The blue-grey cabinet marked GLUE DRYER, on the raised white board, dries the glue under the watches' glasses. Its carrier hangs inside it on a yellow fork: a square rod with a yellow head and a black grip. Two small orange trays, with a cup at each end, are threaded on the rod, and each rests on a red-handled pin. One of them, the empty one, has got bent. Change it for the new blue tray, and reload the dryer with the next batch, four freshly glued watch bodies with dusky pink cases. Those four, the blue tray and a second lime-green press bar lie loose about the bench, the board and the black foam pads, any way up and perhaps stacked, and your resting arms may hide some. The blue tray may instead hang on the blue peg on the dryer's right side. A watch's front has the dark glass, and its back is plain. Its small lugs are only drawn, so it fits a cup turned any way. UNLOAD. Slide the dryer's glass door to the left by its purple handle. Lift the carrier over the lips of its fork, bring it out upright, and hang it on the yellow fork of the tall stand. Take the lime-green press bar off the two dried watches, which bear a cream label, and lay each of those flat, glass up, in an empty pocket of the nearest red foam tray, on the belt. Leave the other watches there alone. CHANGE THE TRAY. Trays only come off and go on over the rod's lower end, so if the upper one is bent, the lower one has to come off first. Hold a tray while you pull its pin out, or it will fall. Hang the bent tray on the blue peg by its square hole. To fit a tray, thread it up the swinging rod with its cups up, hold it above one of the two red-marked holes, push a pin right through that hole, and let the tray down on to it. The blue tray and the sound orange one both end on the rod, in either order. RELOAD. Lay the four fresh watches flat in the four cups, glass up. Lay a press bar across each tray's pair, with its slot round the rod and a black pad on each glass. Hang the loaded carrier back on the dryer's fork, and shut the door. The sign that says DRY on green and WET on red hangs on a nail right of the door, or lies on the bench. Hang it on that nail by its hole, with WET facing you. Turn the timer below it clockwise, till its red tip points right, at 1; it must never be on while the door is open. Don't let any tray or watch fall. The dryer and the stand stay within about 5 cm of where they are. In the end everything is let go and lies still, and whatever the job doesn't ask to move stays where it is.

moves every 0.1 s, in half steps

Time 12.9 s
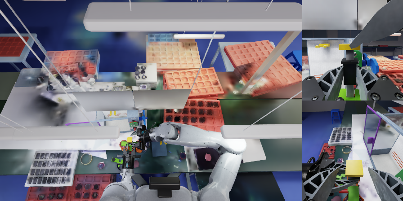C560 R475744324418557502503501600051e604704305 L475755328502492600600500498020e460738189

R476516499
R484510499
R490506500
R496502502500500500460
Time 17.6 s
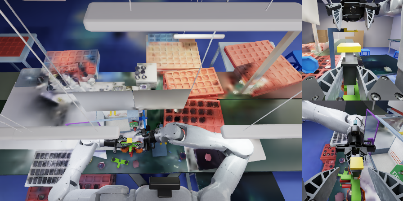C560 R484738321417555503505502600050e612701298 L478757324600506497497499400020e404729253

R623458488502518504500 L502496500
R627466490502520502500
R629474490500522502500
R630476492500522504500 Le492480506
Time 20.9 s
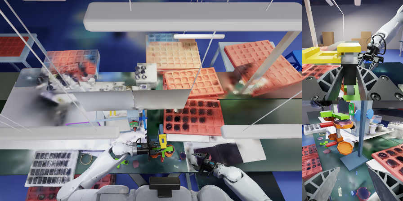C560 R567774305423542547552500585050e633692221 L527747314600504508508501400020e410738253

L501498524
L501498526
L499498528
L499498526
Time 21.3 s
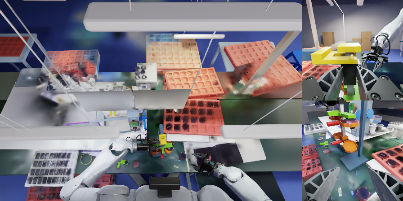C560 R567774305423542547552500585050e633692221 L527746320600504508508501400020e412740256

L499500524
L499500524
L499498514
L500498504
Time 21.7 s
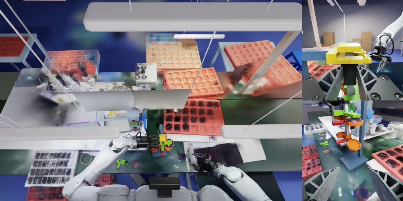C560 R567774305423542547552500585050e633692221 L527746324600504509509501400020e413741258

L500506498
L502512498
L502512498
L500508498
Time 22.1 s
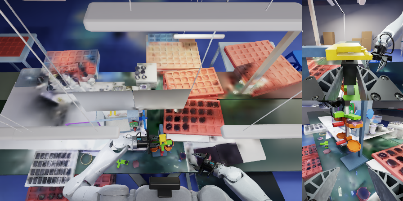C560 R567774305423542547552500585050e633692221 L527748324600504509508501400020e413742258

L500504498
L500504498
L500504498
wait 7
R469474525500478502494 L500500500500500500527
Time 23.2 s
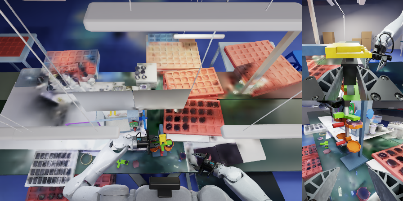C560 R566773305421543544550501587049e634693224 L527748324600504508508501400022e413742258

R440448551498456502494 L500500500500500500527
R427430573504446502500 L500500500500500502521
R425430571506446502500
R425434569504448502500 L464500496500500502516
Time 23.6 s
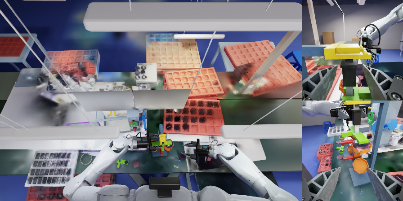C560 R553762316410542513516504599045e637699244 L526748323600504508508501400049e412740258

R425436569504448502500 L428500495498500502515
R444452554504462502500 L394518493492498534508
R460466536504476502500 L376534492489498562500
R481484517502488500500 L400522491494500554500
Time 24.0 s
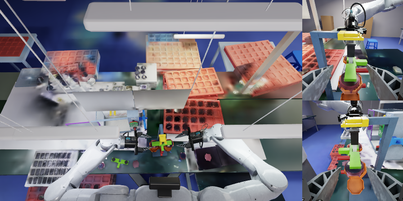C560 R543754324409540492492503600045e634701265 L508750322597524508508498400060e402723254

R492492510 L430518493496500538500
R498496502 L466510494497500518500
R500496502 L488504497498500506500
R500496502 L498504496
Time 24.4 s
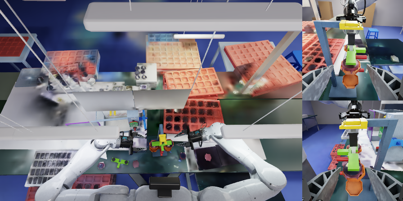C560 R542753325409541491491502600045e634701267 L499752321592539507509498400060e398712253

hold
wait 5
R482512495
R464524492502500504500
R459530486
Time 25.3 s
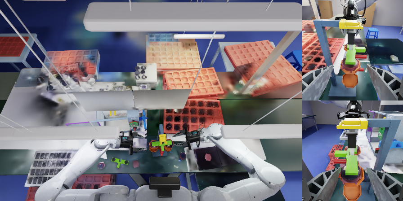C560 R539754326408539492492500600045e633702268 L499752321591540507509497400060e398712253

R465530486
R472524491
R478520491
R486514493
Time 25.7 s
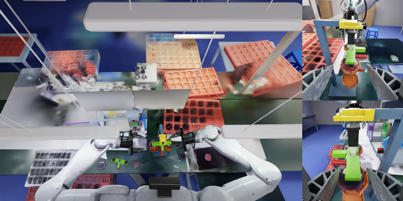C560 R533759324408539492491501600045e632703271 L499752321591540507509497400060e398712253

R490510494
R494508496498500500460
R496506496498498500460
R498504498500498500471
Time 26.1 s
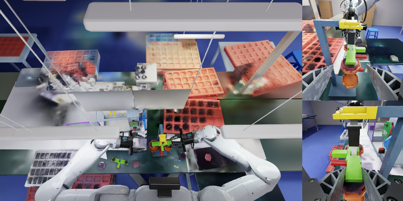C560 R532760324408539491491501600026e632703272 L499752321591540507509497400061e398712253

R500504498500500500476
R500504498500500500476
R500504498498500500476
R500504498
R500504498
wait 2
R500496498
R500490496
R502490490
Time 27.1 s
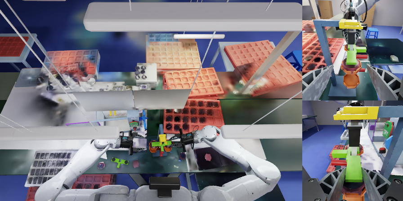C560 R532759323408539491491502600026e632703271 L499752321591540507509497400061e398712253

R503492484
R503492478
R503492474
R505494472
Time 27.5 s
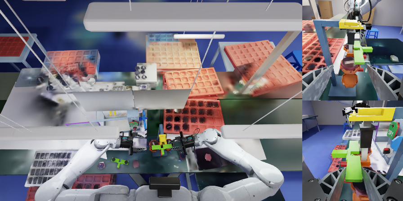C560 R533759318408539490490502599026e634703267 L499752321591540507509497400061e398712253

R505494472
R507498470
R512502466502500500490
R516504461504498500490
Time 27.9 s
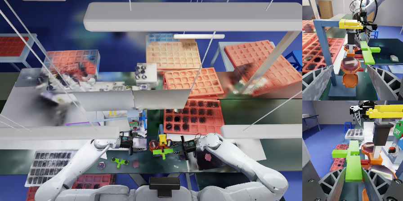C560 R534760311409540490489501599026e635702261 L499752321591540507509497400061e398712253

R518506459
R516512465504500500490
R513516473
R509528482502498502490
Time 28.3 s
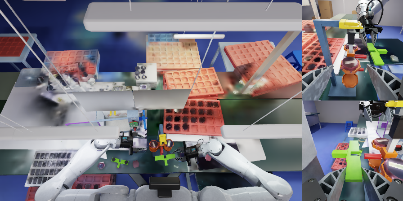C560 R537764303409540489488499599026e636702256 L499752321591540507509497400061e398712253

R509542488502498500490
R510568494504498498490
R512586495506496500490
R514596499
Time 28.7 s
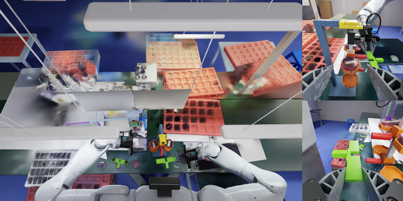C560 R540779302409541489486495599026e635705261 L499752321591540507509497400061e398712253

R512596503502496500490
R505586520
R496576536498500498490
R489564556
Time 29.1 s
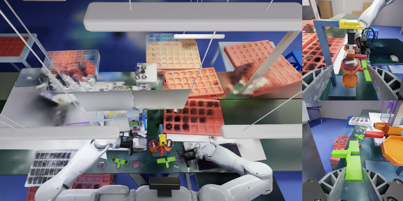C560 R542796307410542488485495599026e630712272 L499752321591540507509497400061e398712253

R485558563496504500490
R477546569496504500490
R471536571498504500490
R469526567500504502490
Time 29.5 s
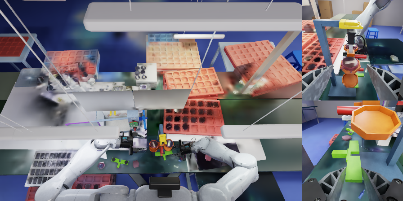C560 R539806319410543490488499599026e623719282 L499752321591540507509497400061e398712253

R471522559498502502490
R478516547
R480510539500502500490
R487508527
